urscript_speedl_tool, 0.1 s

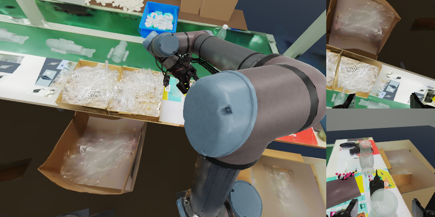R 218 572 454, 76 58 -30, -37 0 -93, 87. L -423 326 217, -9 87 48, -98 1 -21, 88. Camera 757, 8 86 50, 100 -9 0

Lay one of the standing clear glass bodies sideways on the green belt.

speedl(in_tool([-0.035, -0.001, 0.048, 0.00, 0.00, 0.00]), a=5) # right
rq_move(1) # right
speedl(in_tool([0.000, 0.000, 0.000, 0.00, 0.00, 0.00]), a=5) # left
rq_move(0) # left
